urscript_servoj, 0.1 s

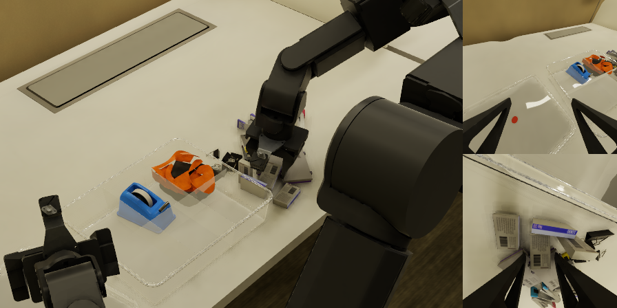R joints -70 25 103 -85 -46 38 56, 409 -84 27, 8 4 -100, 94 34 9, 47. L joints -4 -40 15 97 47 -32 -41, 422 380 147, 80 -37 -47, -42 -91 0, 99. Camera -284 756 949, 53 -56 -63, -73 -69 -1
servoj([-1.2263, 0.4349, 1.8064, -1.4774, -0.8107, 0.6591, 0.9751]) # right
rq_move(135) # right
servoj([-0.0647, -0.7053, 0.2665, 1.6884, 0.8255, -0.5498, -0.7173]) # left
rq_move(2) # left

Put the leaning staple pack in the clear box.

rq_move(141) # right
